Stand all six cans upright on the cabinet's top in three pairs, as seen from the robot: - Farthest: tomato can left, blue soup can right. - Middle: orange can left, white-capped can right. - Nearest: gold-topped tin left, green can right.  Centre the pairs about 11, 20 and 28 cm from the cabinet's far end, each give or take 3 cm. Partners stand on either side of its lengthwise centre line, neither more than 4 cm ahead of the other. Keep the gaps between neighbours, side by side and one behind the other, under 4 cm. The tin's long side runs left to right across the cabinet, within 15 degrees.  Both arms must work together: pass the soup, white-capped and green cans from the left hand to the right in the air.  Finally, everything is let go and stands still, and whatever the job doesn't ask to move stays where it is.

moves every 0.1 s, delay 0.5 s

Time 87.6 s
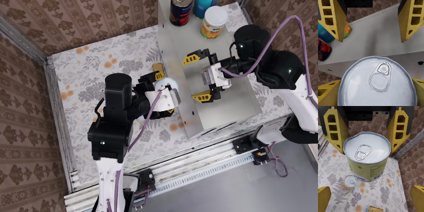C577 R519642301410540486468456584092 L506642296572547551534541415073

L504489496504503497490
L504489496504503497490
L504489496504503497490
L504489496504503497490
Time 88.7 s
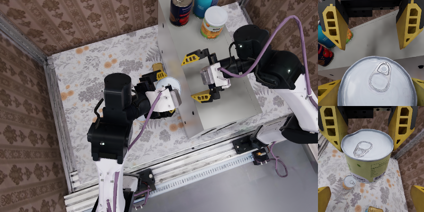C577 R518643301410540486468457584092 L507640295574544551532543416073

R479504496499501501500 L500499498
R486502497 L500499498
R490501498 L500498498
R494498498499501500492 L500499498
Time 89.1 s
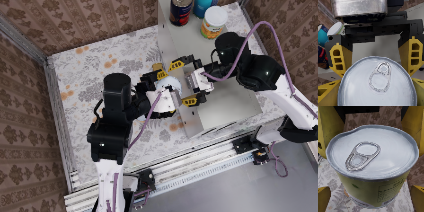C577 R507650299410540481465460585092 L508639295575543551532544416073

R497498498499500500492 L500499498
R498498499499500500460 L500499498
R499496498500500501460 L500499498
R500495496499500501460
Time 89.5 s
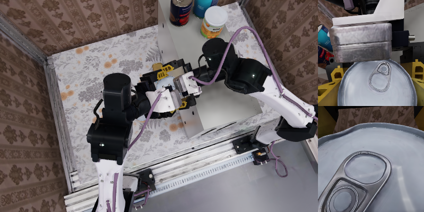C577 R502652298410540481465460585092 L508639295575543551532544416073

R500495496499500501460
R500495496499500501460
R500496496
R500495496
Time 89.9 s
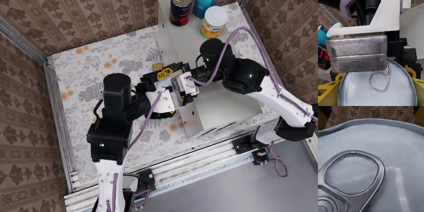C577 R501653298410540482465460585073 L508639295575543550532543416073

R500486495501499504490 L499505500498499501490
R500476494502498508490 L498512500495498502490
R500477494502498508490 L498512499495499502520
R500477494502498507490 L498512498495500502520
R500477494502498507490 L492513489495501502518
R501477495502498507490 L486516480493503502500
R500476496502499508490 L473516474493504501500
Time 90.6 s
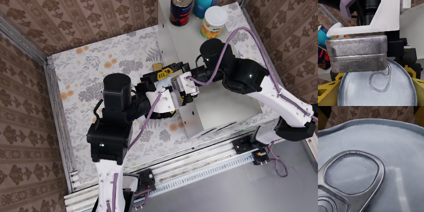C577 R501653298410540482465460585073 L508639295575543550532543416073

R500476496502499508490 L466519470492505500500
R508469501500504509490 L463528477490502500500
R515463506499508511490 L466535482489501499500
R531460517495515512490 L467549486491498495500
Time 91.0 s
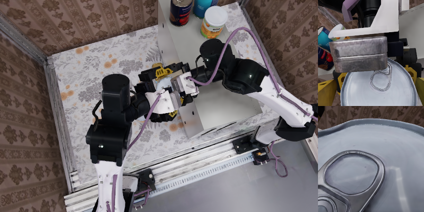C577 R501653298410540482465460585073 L506637294575541552531547418092

R546456525492521513490 L464561491491494491500
R563451538490528514490 L465575492490491486500
R571448543489531515490 L467576495492490483500
R575456544489533514490 L472583496491490479500
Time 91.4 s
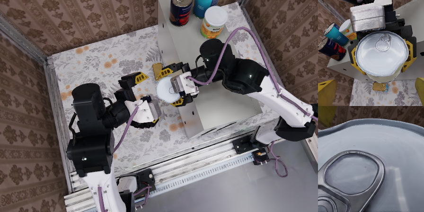C577 R501653298410540482467462586073 L491637290572539557533554422092

R574466545488534512490 L474586498490490477500
R569473544490534512490 L479589499490491477500
R565476543492534513490 L481589500490492477500
R558482538495532512490 L485589502491494478500
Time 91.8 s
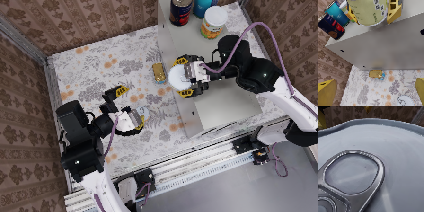C577 R517650310407537502492474596073 L478657287568536564547545424092

R553483534499531512490 L487590503492495479500
R541484526502526512490 L492590506492497481500
R532485519505523512490 L495590507492498483500
R518485509508514510490 L502575508492499486500
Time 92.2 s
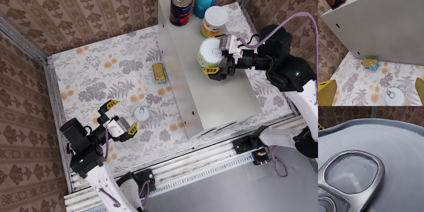C577 R539649327412535531530490595073 L469685286565529570563531429092

R509485503511507509490 L507561508492500488500
R505484500512503508490 L512539507493501490500
R503485499512502507490 L516528506491500491500
R503484499511502506490 L518524501490500491500
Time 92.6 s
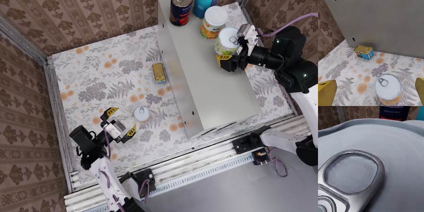C577 R553656337423538551556501583073 L465712288566522572570518431092

R504487499508502505490 L518527498488499491500
R505493499504502503490 L515530494485498491500
R505500498501502501490 L513531492484498491500
R505498498499502500521 L511528491484498492500
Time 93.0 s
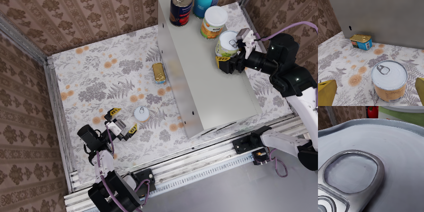C577 R554664338425538554560503580073 L466724293567519572570515430092

R506496497498502499521 L510530489483498492500
R506497497497502499519 L509529488483498492500
R505497496497502499500 L509529488483497492500
R508494488497499499500 L509529488483497492500
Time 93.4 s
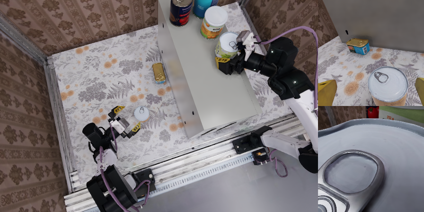C577 R554664338425535556560502580073 L469725294569516570569515429092

R512492481498496498500 L509529488483497492500
R522486471497496498500 L509528488484498492500
R531480462497496499500 L508528488484498492500
R532475464499498500500 L507524490486498493500
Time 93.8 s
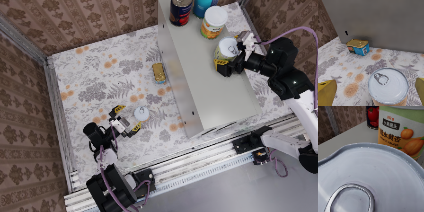C577 R554664338425535556560502580092 L469725294569516570568515429092

R529472470502499500500 L506521491487498494500
R520475480504499500500 L506521491487498494500
R515480487505500500500 L506520491488498494500
R509485488504499500500 L506520491488498494500
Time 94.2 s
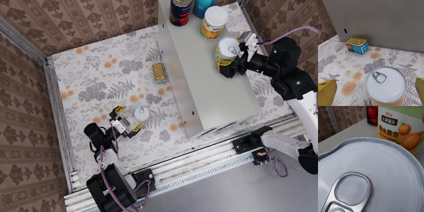C577 R559663335425538555560504580093 L470727294569517570569512429092

R505486487504498500500 L506520491488499494500
R503486487504497501500 L506519492489499494500
R503485487504497501500 L506519492489499494500
R503485487504497501500 L506518492489499495500
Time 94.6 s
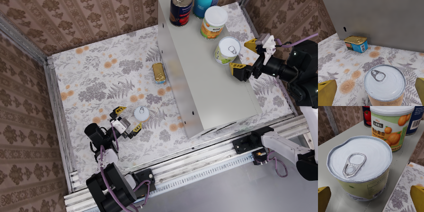C577 R567658332427537558563502578093 L470727294569518570569511429092

R503485487504498501500 L506517492489499495500
R503485487504498501500 L506517492489499495500
R503485487504498501500 L506517492489499495500
R503486487503498501500 L506517492489499495500
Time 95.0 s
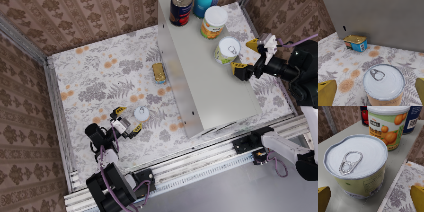C577 R567658332427537558563502578093 L470728293569518570570510429092

R503486488503498501500 L506517492489499495500
R503486488503498501500 L505516492490499495500
R503486488503498501500 L505514493491499495500
R503486488503498501500 L503510495493499496500
R503486488503498501500 L503507496495500497500
R502487489504498501500 L502506496496500497500
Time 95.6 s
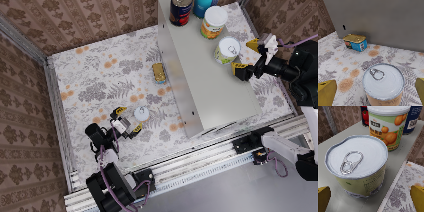C577 R567657332427537558563502578093 L470728293569519570570508429092

R501491492503498500500 L502506496496500497500
R500497496 L502505496496500497500
L502505497496500497500
R500502500 L502505497496500497500
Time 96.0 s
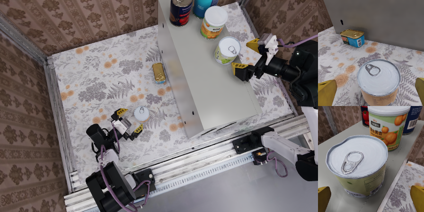C577 R568656331427536558563502578093 L471730292569521570570505429092

R500502501 L502505497496500497500
L502505497496500497500
L502505497496500497500
L502504497497500498500
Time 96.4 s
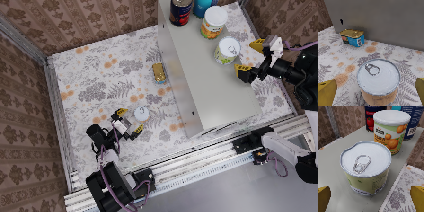C577 R568653329426534558562500579093 L471731292569521570570504429092

L502503497498500498500
L501501498
hold
hold
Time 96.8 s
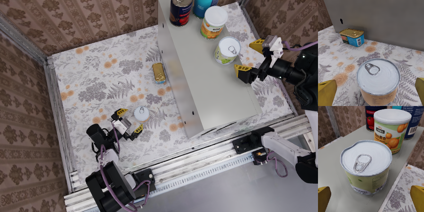C577 R568654328426535558561500579093 L471731292569521569570503429092

hold
L499503503501499501500
L498506507502498502500
L500512512502497504500
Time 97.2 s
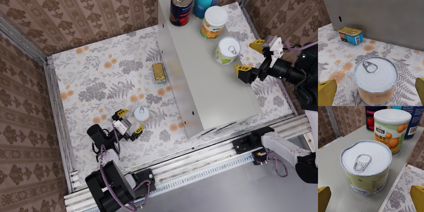C577 R568654328426535558561500579093 L471732291569521569571501429092

L502514518503497505500
L505514520504497506500
L505513522505497506500
L505508521506497505500
L503504522507498505500
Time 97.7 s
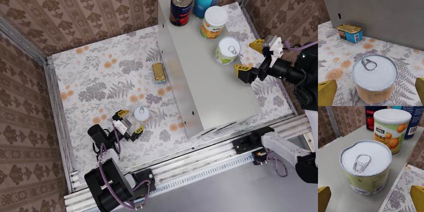C577 R568654329426535558561500579093 L472735292569523569571497430092

L501500523508498505500
L500497524509499505500
L498495522509499505500
L497493519508499504500
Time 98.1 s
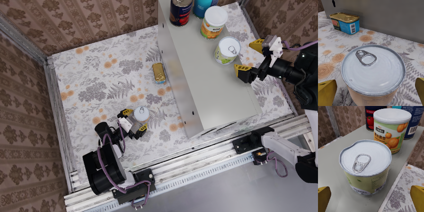C577 R568654329426535558561500579093 L477743295569527567571494429092

L497492514508499504492
L497492512507499503492
L496492511507499503460
L495492511507499503460
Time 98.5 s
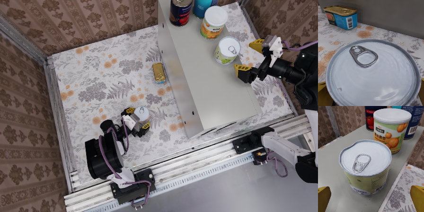C577 R568654329426535558561500579093 L479747298569528566570494429092

L496492511507499504460
L496492510507499504460
L496492510507499504460
L496492510507499504490
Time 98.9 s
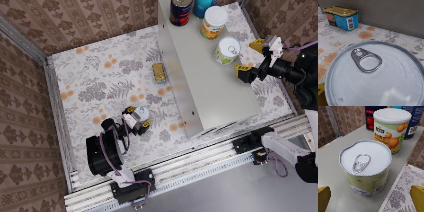C577 R568654329426535558561500579093 L479747299569528567570494429074

L496492510507499504490
L496493510506499503490
L496494508505499503490
L497486506504501501490
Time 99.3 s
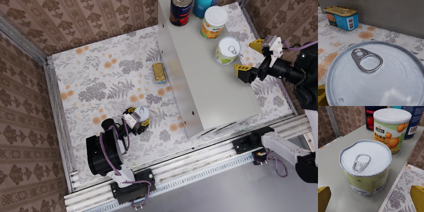C577 R568654329426535558561500579093 L479747299569528567571495429074

L499478504503502500490
L500466501500501499490
L501455498498501498490
L502440497497500499490
L503432496495500498490
L504421500495498499490
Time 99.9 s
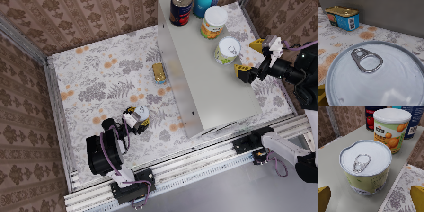C577 R568654329426535558561500579093 L479747299569528567571494430074

L505415503495497500490
L506411507496496501490
L506409511497494502490
L507411516497493503490
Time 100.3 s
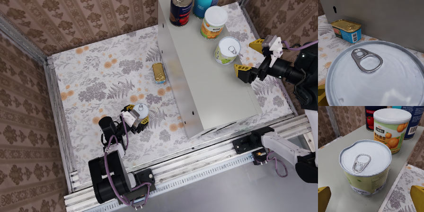C577 R568654329426535558561500579093 L479730300567528568572497431074

L508412520498492503490
L511410524500491503490
L513411529500489503490
L517415535501488502490
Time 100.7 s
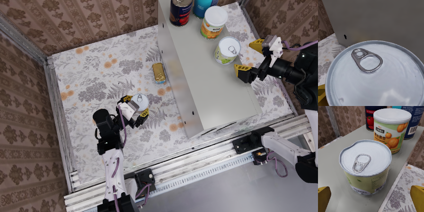C577 R568654329426535558561500579093 L480701304564530571574501433074

L519416539502486501490
L526419545505485498490
L532421549507485496490
L541433551510486493490
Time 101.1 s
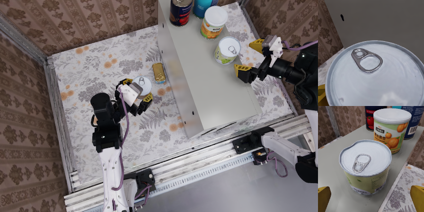C577 R568654329426535558561500579093 L486673313559532574577505436074

L545441552512487491490
L544458545512489489490
L540466540513492488490
L529472529513494489490
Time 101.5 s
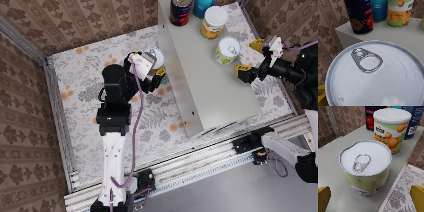C577 R568654329426535558561500579093 L498650328553531579582507442074

L522468524515495490490
L513461515517496491490
L508456509517497492490
L502450504518498492490
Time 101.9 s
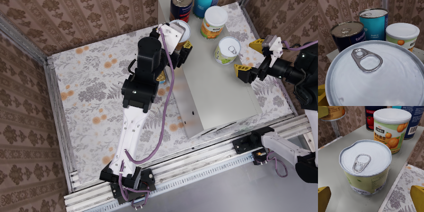C577 R568654329426535558561500579093 L518646343551529581584502446074

L498451503517498493490
L497452503516498493490
L497454502516498494490
L497455502515498494490
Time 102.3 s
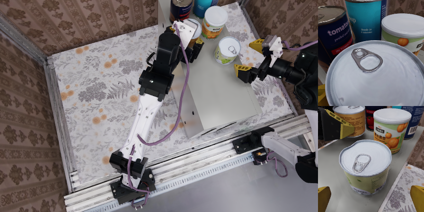C577 R568654329426535558561500579093 L526653349550530581585499448074

L497455502515498494490
L497455502515498494490
L497455502515498494490
L497455502515498494490
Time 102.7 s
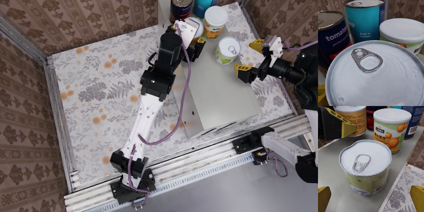C577 R568654329426535558561500579093 L526652349550529582585499448074

L497455502515498494490
L497455502515498494490
L497457502515499494490
L498464501513499495490
L498474501509500496490
L498481500507500497490
L498482499506500498490
L499483499506500498490
L498484499506500498490
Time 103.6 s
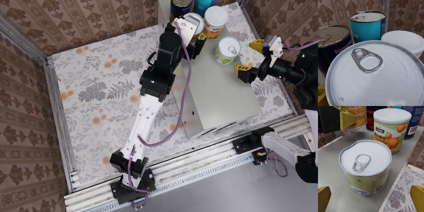C577 R568654329426535558561500579093 L526646350550521584586500449074

L498484499506500498490
L498484499506500498490
L498484499506500498490
L498484499506500498490
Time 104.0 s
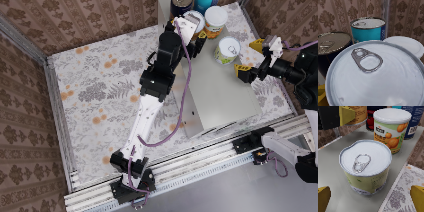C577 R568654329426535558561500579093 L526645350550520584586501449074

L498486499505500498490
L499489498504500499490
L499492498
L499495497
L499496498
L499496497
L499496497
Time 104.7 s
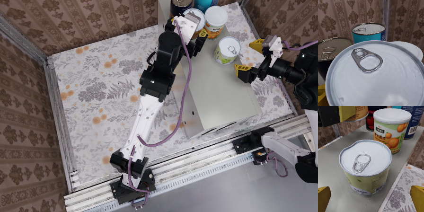C577 R568654329426535558561500579093 L526642350550516585586501449074

L498496497
L499515503496500502490
L500534508491500504490
L500543508488499505490
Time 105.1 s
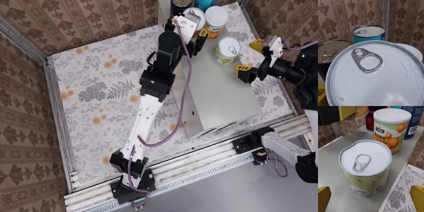C577 R568654329426535558561500579093 L526642350550515585586501449074

L501552509485499505490
L500547507489499504490
L499540504493499502490
L498539503495499502490
L497527500
L496519496499499500490
L495515494498499501490
L494523492494499503490
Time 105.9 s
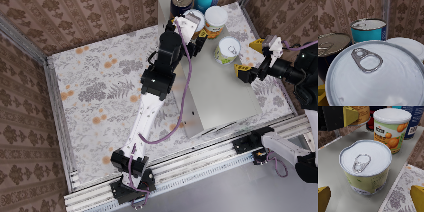C577 R568654329426535558561500579093 L527651352550521584586500449074

L494532492490499505490
L494532492488499505520
L494531492486499506520
L494531492486499506518
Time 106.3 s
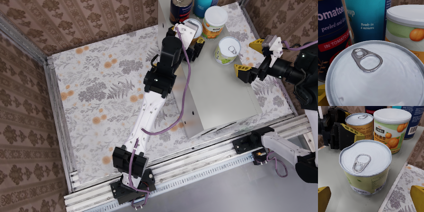C577 R568654329426535558561500579093 L527660353550524584586499449074

L494530492487499506500
L492530485486501506500
L490532477485502506500
L484525461485503505500
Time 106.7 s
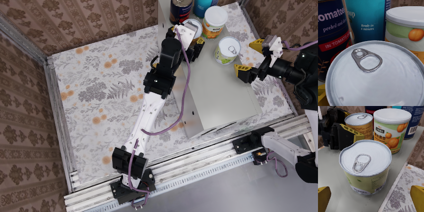C577 R568654329426535558561500579093 L527660353550523584586499449091

L478517447485504505500
L468507439488504504500
L463502437490505503500
L455515443494504503500
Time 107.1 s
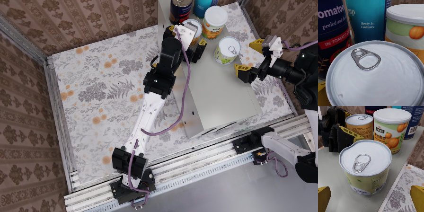C577 R568654329426535558561500579093 L527660353549525583586499449092

L451528451497504503500
L452555463497504504500
L456567472499503503500
L466578481500503503500
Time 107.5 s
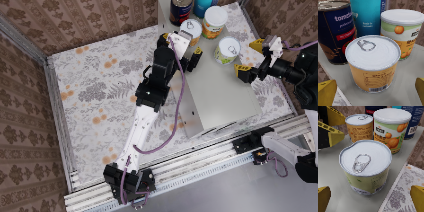C577 R568654329426535558561500579093 L518652338550523584586499449092

L473581485502503502500
L481580492504502501500
L486579497505502500500
L492576502506501499500
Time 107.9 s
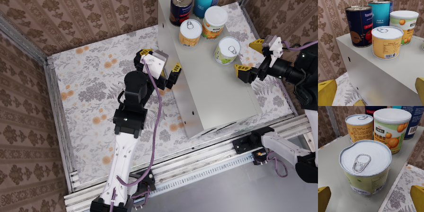C577 R568654329426535558561500579093 L499658326547519586588501452092

L495576507507500499500
L500583513503500499500
L503585515501499498500
L507579518498499498500
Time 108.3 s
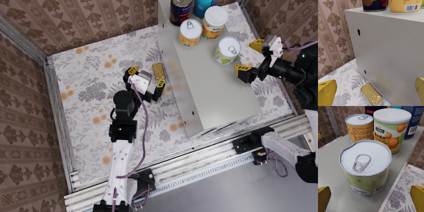C577 R568654329426535558561500579093 L490682323544516588589503455092

L511576518495499499500
L513563517492500499500
L513553518490500500500
L509537515492500500500
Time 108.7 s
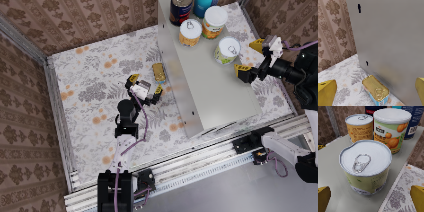C577 R568654329426535558561500579093 L489706328543510589590505456092

L507534509491500501500
L504535500489500501500
L502535497488500501500
L501533495488499501500
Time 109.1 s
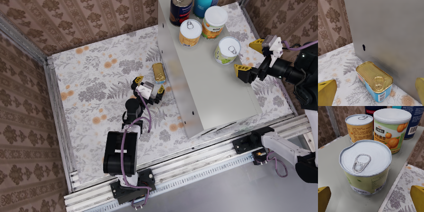C577 R568654329426535558561500579093 L493724335544512589589503455092

L501533495488499501500
L501534494488500501500
L501534494488500501500
L501534494488500501500
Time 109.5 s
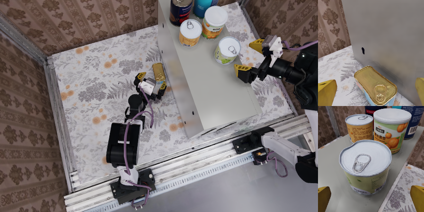C577 R568654329426535558561500579093 L495724339544510589589504455092

L501534494488500501500
L501534494487500501500
L500534494487500501500
L501535494487500501500
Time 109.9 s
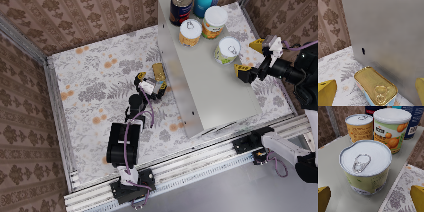C577 R568654329426535558561500579093 L495724339544509589590504456092

L501535494487500501500
L501535494487500501500
L501535494487500501500
L501535494487500501500
L500532494488500501500
L500528494489500501500
L499522494491500500500
L499520495492500500500
L500519495492500500500
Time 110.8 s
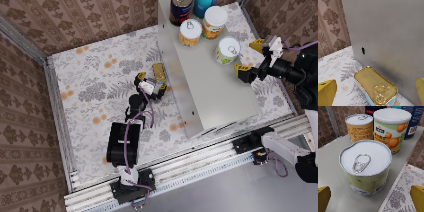C577 R568654329426535558561500579093 L495725339544510589590503456092

L499518495492500501500
L499517495493500501500
L499517495493500501500
L499516495493500501500
